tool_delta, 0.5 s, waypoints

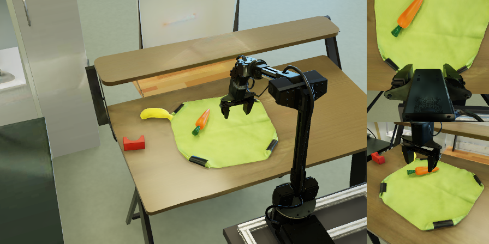R 143 882 996, -7 100 4, 94 5 35, 56. Camera 1002, 0 68 73, 100 0 0

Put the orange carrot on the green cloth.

R573448553494499563500
